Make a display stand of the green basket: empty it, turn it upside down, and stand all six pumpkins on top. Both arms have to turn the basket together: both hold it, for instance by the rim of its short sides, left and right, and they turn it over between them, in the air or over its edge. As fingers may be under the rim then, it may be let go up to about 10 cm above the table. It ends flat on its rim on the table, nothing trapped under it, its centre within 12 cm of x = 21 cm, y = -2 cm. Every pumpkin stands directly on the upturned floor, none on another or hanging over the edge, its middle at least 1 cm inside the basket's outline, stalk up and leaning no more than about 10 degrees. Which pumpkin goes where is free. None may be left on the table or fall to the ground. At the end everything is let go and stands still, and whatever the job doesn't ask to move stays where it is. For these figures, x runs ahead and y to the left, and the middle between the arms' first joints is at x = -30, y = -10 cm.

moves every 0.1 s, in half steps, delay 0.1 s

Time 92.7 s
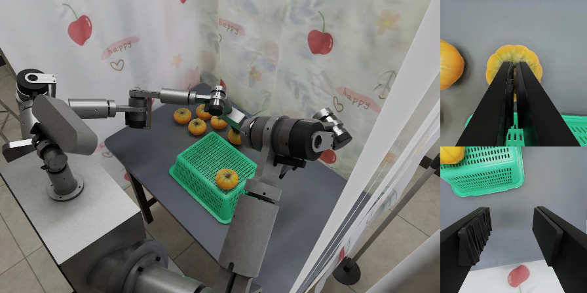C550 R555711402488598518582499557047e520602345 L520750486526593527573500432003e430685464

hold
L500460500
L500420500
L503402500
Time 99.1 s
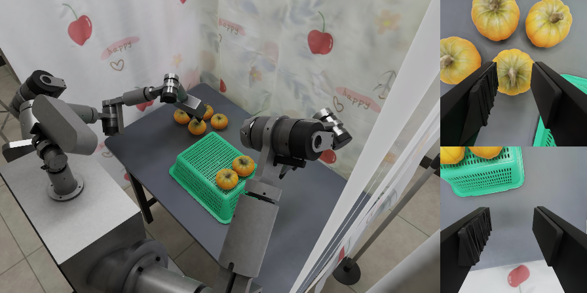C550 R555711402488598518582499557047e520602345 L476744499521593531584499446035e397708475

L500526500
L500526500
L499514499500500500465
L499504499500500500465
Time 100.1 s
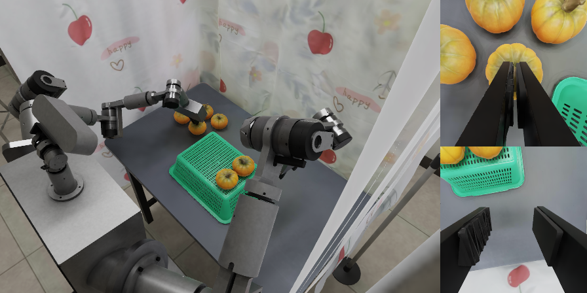C550 R555711402488598518582499557047e520602345 L475749498519593532586500449004e397709474

L506400500
L504402501
L507406490
L510408479
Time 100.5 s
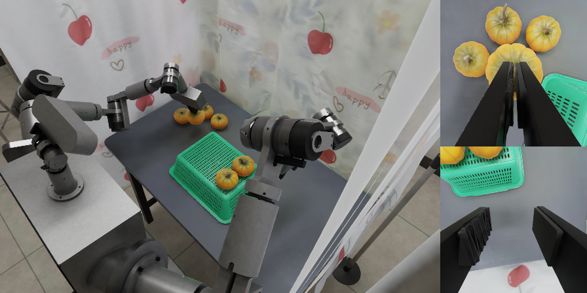C550 R555711402488598518582499557047e520602345 L475730498518593532586501449004e404703477

L508448486
L506484497
hold
hold
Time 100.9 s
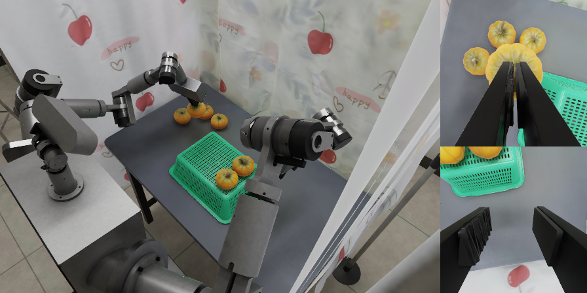C550 R555711402488598518582499557047e520602345 L477720496520592532586500448004e410698477

hold
L519498471501510499498e508498494
L559492396501534496498e528490483
L590488303500562494498e552480469
L582492243501580496498e564472456
L543504230501584501498e564470451
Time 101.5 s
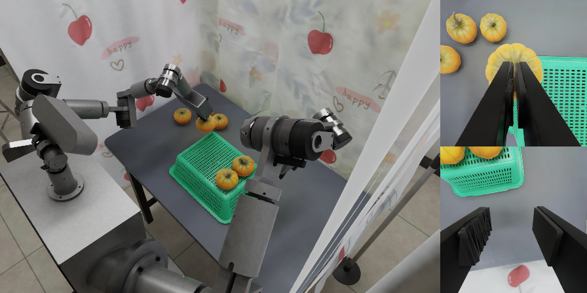C550 R555711402488598518582499557047e520602345 L489720467531592524565498424004e416696473

L503516269503572506498e553472457
L487516355503544506498e533482471
L492506445501516501498e512492487
L498500490
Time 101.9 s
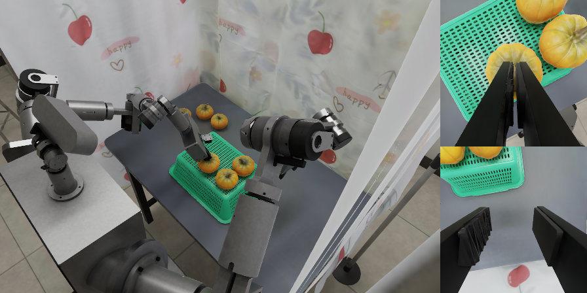C550 R555711402488598518582499557047e520602345 L491722426536593510527500404004e426691465

hold
hold
hold
L500510500
L500520500
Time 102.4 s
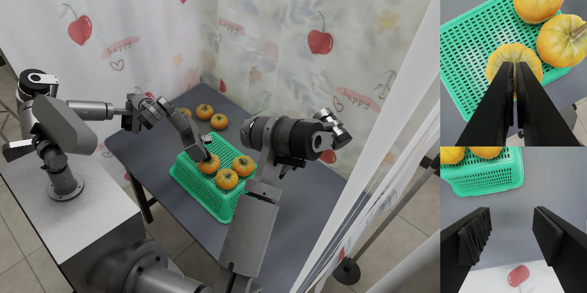C550 R555711402488598518582499557047e520602345 L491722426536593510527500404004e426691465

L499514501500500500528
L499504501501500501528
L500500500500500500512
hold
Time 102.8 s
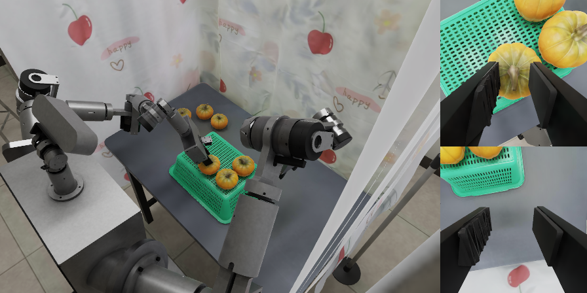C550 R555711402488598518582499557047e520602345 L491724426536593510527500404031e425692465

hold
hold
L500472506500500500516
L502444510500500500516
L508440527
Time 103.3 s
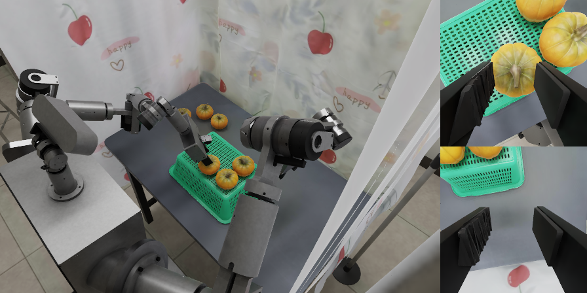C550 R555711402488598518582499557047e520602345 L490721427536593510527500404045e425691466

L508448544
L505472530
L502492507
hold
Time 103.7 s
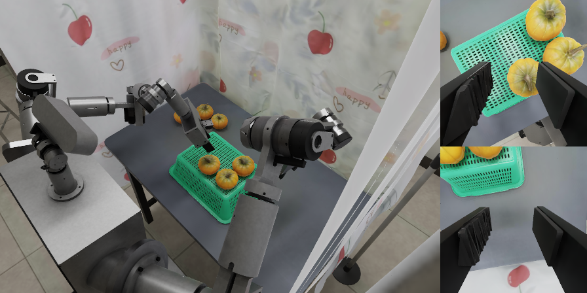C550 R555711402488598518582499557047e520602345 L492712433537592510527500404047e427685469

hold
L506504508500498503500e500498503
L518514531499488504500e496494510
L531528563497476503500e489492520
L541540598497466503500e482492527
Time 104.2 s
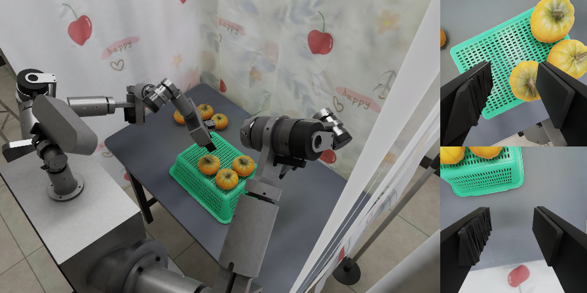C550 R555711402488598518582499557047e520602345 L494715437535593511533499405047e426685470

L543550631497458506500e481488531
L537554658499452504500e478486534
L526554678501450501500e474486536
L510550688503450500500e474484536
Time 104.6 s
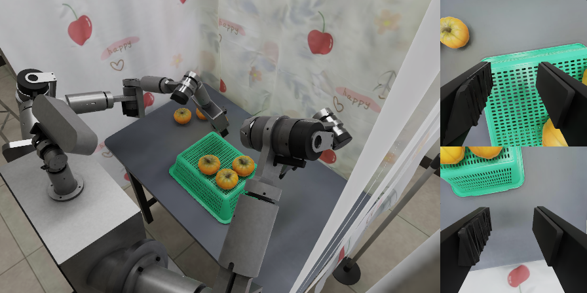C550 R555711402488598518582499557047e520602345 L503725465528594519560498420047e422682476

L493542683504452499500e475486532
L482532663504460499500e478488526
L478524626504470499500e483490520
L483512578504482499500e489494512
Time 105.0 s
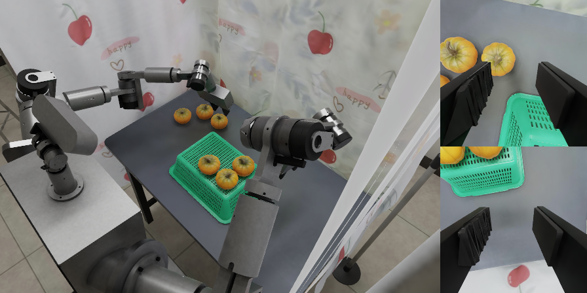C550 R555711402488598518582499557047e520602345 L503733501521593529582499443047e418679482

L493504530503492500500e496498504
L499500504
hold
hold
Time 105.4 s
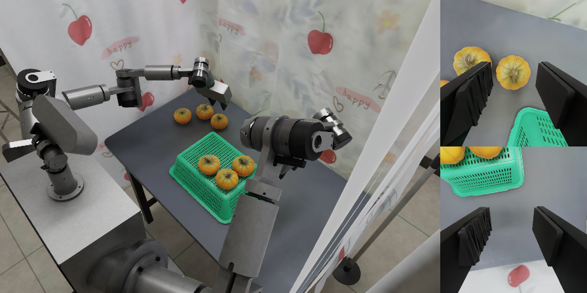C550 R555711402488598518582499557047e520602345 L501734508520593532586500449047e416679484

hold
L500512500500498500491
L499522499500496500491
L497526497500496500494
L499526499
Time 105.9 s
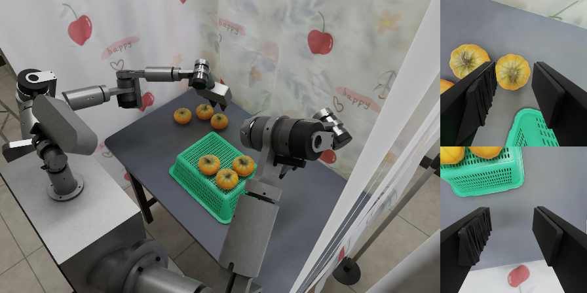C550 R555711402488598518582499557047e520602345 L501736508519593532587499450037e416680483

L499526499500496500500
L496524499500494500500
L496526499
L499526499499496501500
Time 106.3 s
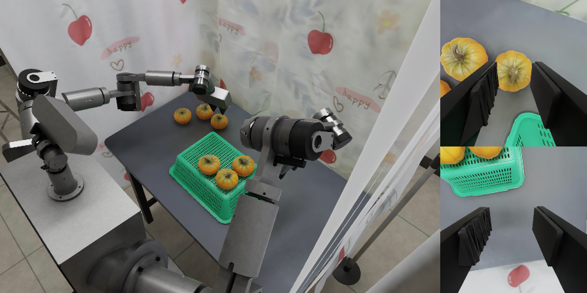C550 R555711402488598518582499557047e520602345 L501742508519593533588499453035e416682482

L499526499499494501500
L500526500500494500500
L500526500
L500526500
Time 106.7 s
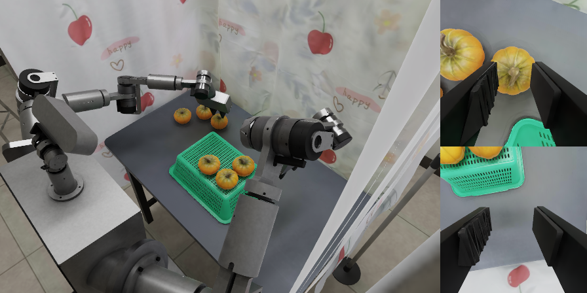C550 R555711402488598518582499557047e520602345 L501747508517593533590499456035e417684480

L499514499500500500466
L497504500500500500466
L499500501500500500491
hold
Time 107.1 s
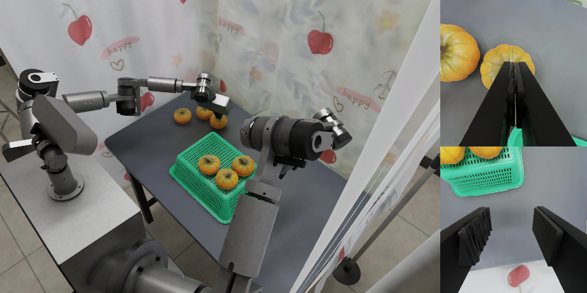C550 R555711402488598518582499557047e520602345 L501749507518593533590499456002e417685480

hold
hold
L500456500
L500410500
L507392487
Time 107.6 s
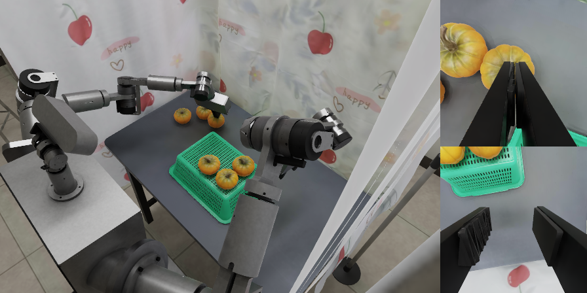C550 R555711402488598518582499557047e520602345 L499745507515593533590501456002e417683480

L509394473
L512412445
L514428422
L515436412
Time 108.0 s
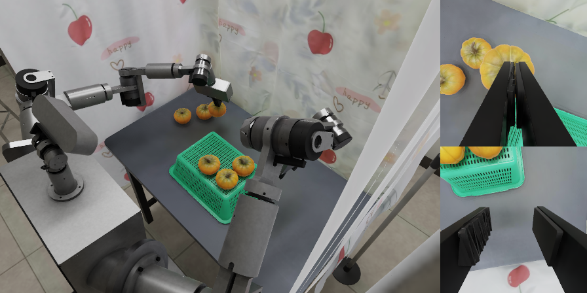C550 R555711402488598518582499557047e520602345 L500725500516593534590500457002e421675481

L514434411
L509462448
L507488484
hold
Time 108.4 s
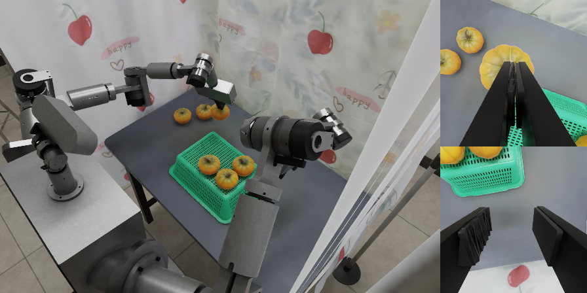C550 R555711402488598518582499557047e520602345 L503714485517593534590499455002e426671477

hold
hold
L516510446501516501499e511508483
L542530321501554501499e532526447
L542542223500582500499e544538420
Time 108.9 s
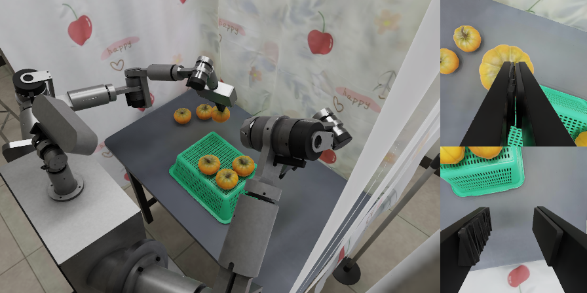C550 R555711402488598518582499557047e520602345 L505716476520592532585500447002e428672474

L516534265499568499500e533532432
L501516395500530500500e514516469
L500504480
L500500500
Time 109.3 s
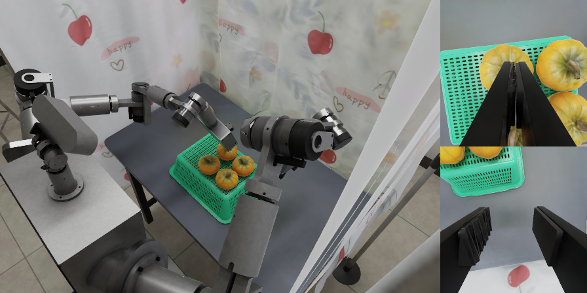C550 R555711402488598518582499557047e520602345 L509722439530593522560500420002e434678463

hold
hold
L500510500
L500518500
L500514500499500501540
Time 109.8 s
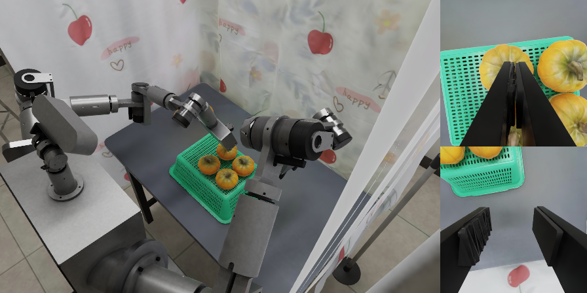C550 R555711402488598518582499557047e520602345 L509723439530593522560500420002e434678463

L500504500500500500540
L500500500500500500520
hold
hold
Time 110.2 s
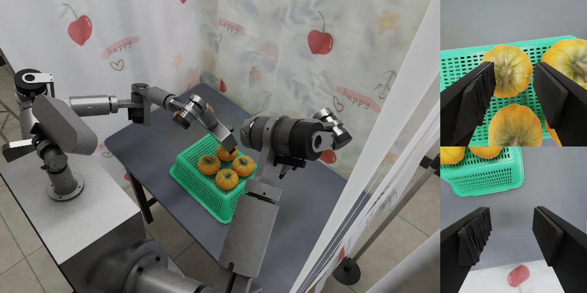C550 R555711402488598518582499557047e520602345 L509724440530593523560500420041e434678463

hold
L500456500500500500506
L500410500500500500506
L504434499
L503480497
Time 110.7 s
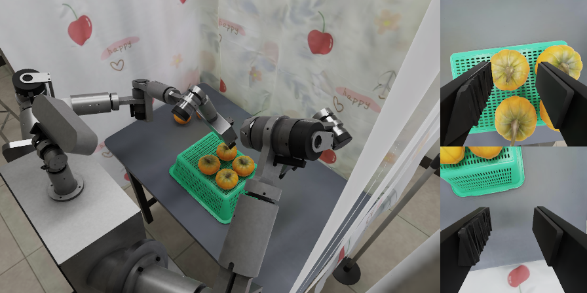C550 R555711402488598518582499557047e520602345 L509714440530593523560500420046e435674463

hold
hold
L492510537497486500500e488514516
L464534629491448497500e456544546
L411566736489404497500e414576578
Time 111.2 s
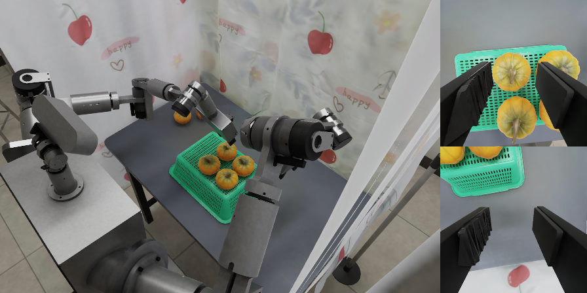C550 R555711402488598518582499557047e520602345 L507714446528593524567498426046e433675465

L341590800492376503500e379590591
L386560682496424504500e422552552
L360554662503426506500e416544544
L310554692509408506500e395548549
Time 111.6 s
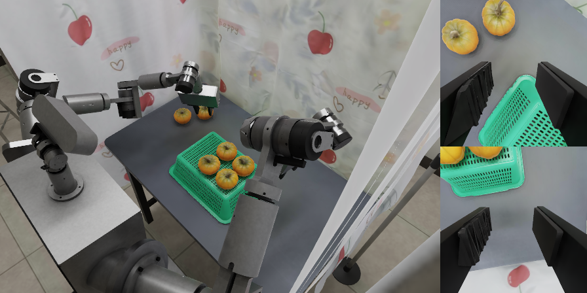C550 R555711402488598518582499557047e520602345 L483728494507594533599497487046e414689480

L330542650507428507500e409536537
L432516554503472503500e465512513
L489504509
hold
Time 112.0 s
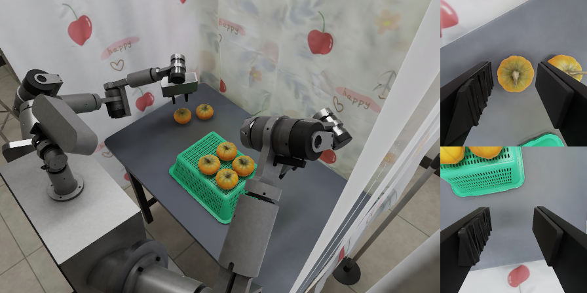C550 R555711402488598518582499557047e520602345 L457734517490593536596500527046e401695485

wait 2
L500510500500500500491
L503520497500500500491
L504526496499500501495
L503526497
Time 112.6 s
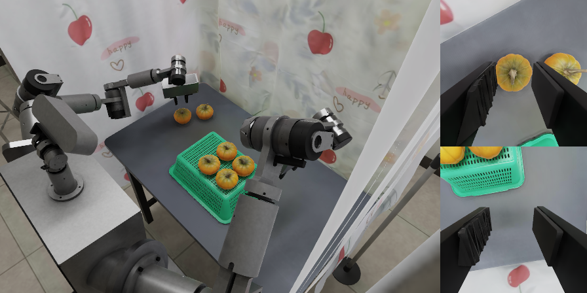C550 R555711402488598518582499557047e520602345 L459736517491593536596499526037e401695485

L501526496
L501526496
L500526497
L501526499
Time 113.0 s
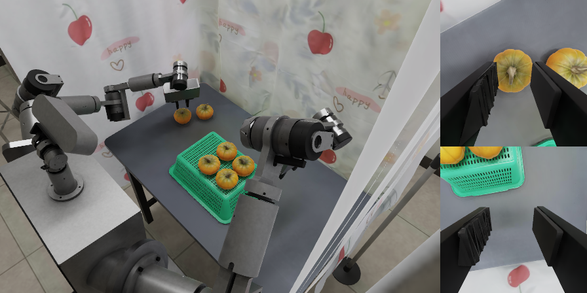C550 R555711402488598518582499557047e520602345 L459742516491593536596499526035e400697484

L501526499
L499526499
L499526499
L499526499
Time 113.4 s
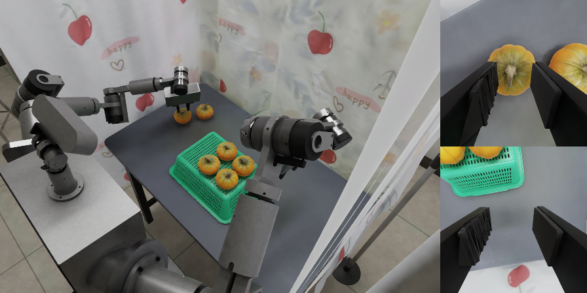C550 R555711402488598518582499557047e520602345 L460747516491593536596499526035e399699483

L500514500500500500465
L500504500500500500465
L500500500500500500491
hold
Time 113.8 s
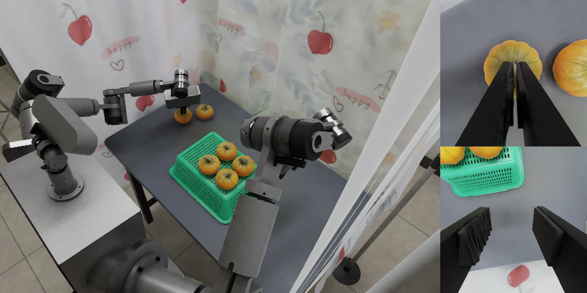C550 R555711402488598518582499557047e520602345 L459750516491593536596500526004e399700482

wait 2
L503460486
L507420470
L520418444
L523432425
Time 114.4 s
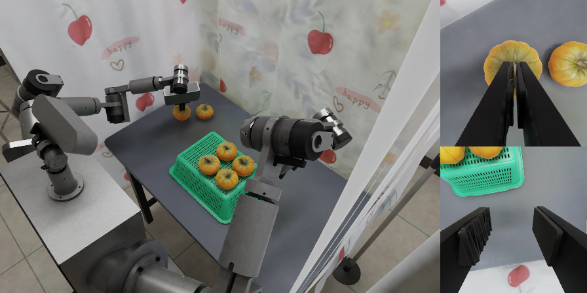C550 R555711402488598518582499557047e520602345 L459740512489593536596501527004e402698482

L524438415
L524440415
L524440415
L524438415
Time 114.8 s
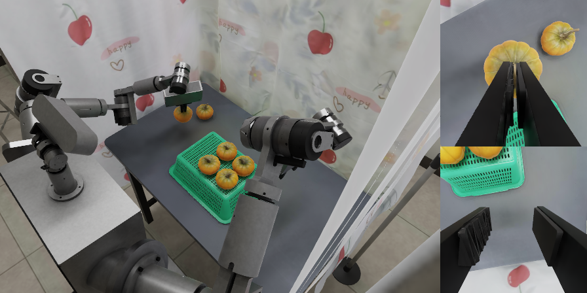C550 R555711402488598518582499557047e520602345 L463727494489593536596500527004e412696477

L516464452
L507490487
hold
hold
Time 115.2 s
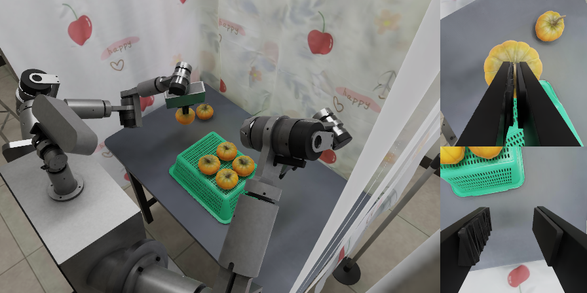C550 R555711402488598518582499557047e520602345 L467720485491593536597499526004e419693472

hold
L514500477501514499498e504500496
L542498419500552497498e512502484
L561498350500592497498e521502470
L547502307501612499498e525502463
L518508312501604501498e522502466
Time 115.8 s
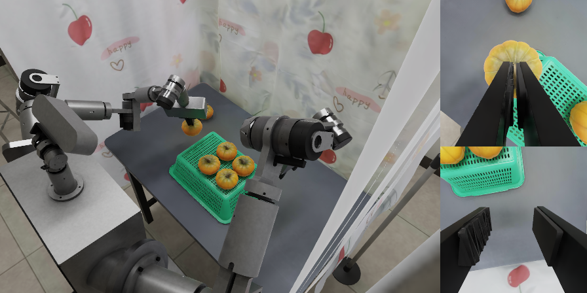C550 R555711402488598518582499557047e520602345 L475720463510593536598498479004e421694468

L498510373501570504498e515500476
L496504449501528501498e507500490
L500500492
hold
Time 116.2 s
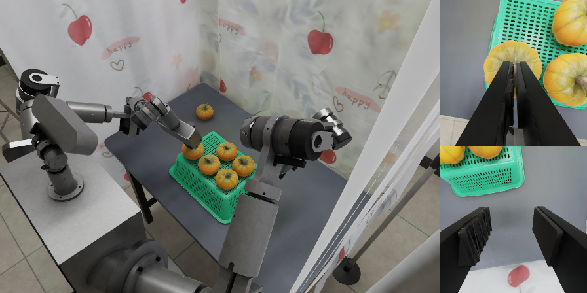C550 R555711402488598518582499557047e520602345 L476722441522593530581500441004e424694464

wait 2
L500510500
L500520500
L499514501500500500528
L499504501500500500528
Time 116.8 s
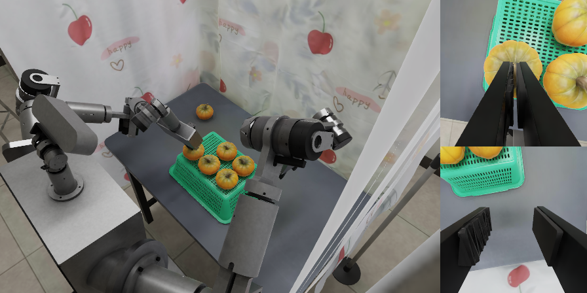C550 R555711402488598518582499557047e520602345 L476724441523593530581499441011e423695464

L500500500500500500512
hold
hold
hold
L500456500500500500516
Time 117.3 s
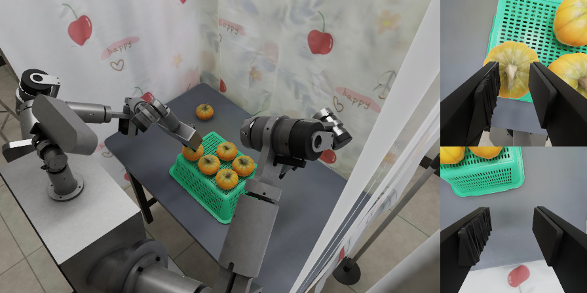C550 R555711402488598518582499557047e520602345 L476724441523593530581499441031e424694464

L500410500500500500516
L504436499
L503482497
hold
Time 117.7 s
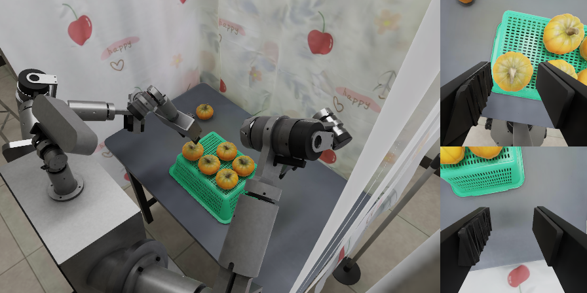C550 R555711402488598518582499557047e520602345 L476713442523592530581499441047e428689463

hold
L503502503e500500500
L509506511497500503500e497500506
L516510524494502503500e490502513
L523514536494504503500e483506520
L529520550492506503500e478508526
